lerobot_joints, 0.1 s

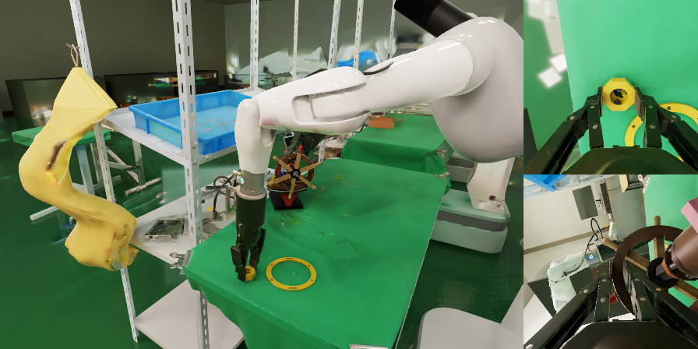R joints 92 -61 -91 33 -7 -77 74, 431 70 235, 8 98 -20, -22 -18 -96, 16. L joints -104 33 84 -68 98 74 -97, 378 420 17, 7 0 -100, -8 -100 0, 42. Camera 2 988 551, 47 -81 -35, -86 -51 0
{"right_j1.pos": 92.0, "right_j2.pos": -60.7, "right_j3.pos": -90.6, "right_j4.pos": 33.3, "right_j5.pos": -7.0, "right_j6.pos": -77.2, "right_j7.pos": 74.0, "right_grip.pos": 17, "left_j1.pos": -104.4, "left_j2.pos": 33.4, "left_j3.pos": 84.3, "left_j4.pos": -68.1, "left_j5.pos": 98.1, "left_j6.pos": 74.5, "left_j7.pos": -96.7, "left_grip.pos": 44}

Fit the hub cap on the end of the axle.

{"right_j1.pos": 92.0, "right_j2.pos": -60.7, "right_j3.pos": -90.6, "right_j4.pos": 33.3, "right_j5.pos": -7.0, "right_j6.pos": -77.2, "right_j7.pos": 74.0, "right_grip.pos": 0, "left_j1.pos": -107.2, "left_j2.pos": 30.6, "left_j3.pos": 83.1, "left_j4.pos": -71.1, "left_j5.pos": 96.4, "left_j6.pos": 76.8, "left_j7.pos": -95.5, "left_grip.pos": 31}
